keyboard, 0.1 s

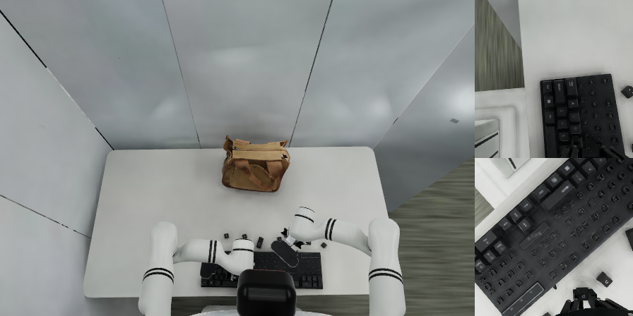R 188 1219 240, 3 100 3, -76 1 65, 14. L -42 1195 138, -15 99 0, 12 2 99, 20. Camera 1246, -1 90 43, 100 1 0

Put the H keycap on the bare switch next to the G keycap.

R> a18 r11 s10 q10 x14 L> a3 w21 k1 e11 l1 z6
